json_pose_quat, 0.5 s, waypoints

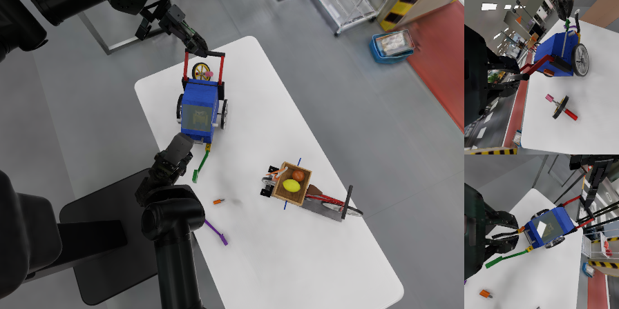R 382 90 156, 32 50 -80, 54 -79 -28, 19. L 586 356 216, 46 -67 -59, 48 74 -47, 16. Camera 449 -166 899, 10 22 -97, 91 -42 0
{"right": {"position": [0.382, 0.090, 0.156], "rotation": [0.214, -0.918, -0.243, -0.230], "gripper": 0.019}, "left": {"position": [0.586, 0.356, 0.216], "rotation": [0.318, 0.155, 0.878, -0.323], "gripper": 0.016}}

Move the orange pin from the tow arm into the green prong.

{"right": {"position": [0.353, 0.125, 0.127], "rotation": [0.047, -0.889, -0.214, -0.402], "gripper": 0.020}, "left": {"rotation": [0.318, 0.155, 0.877, -0.324], "gripper": 0.000}}
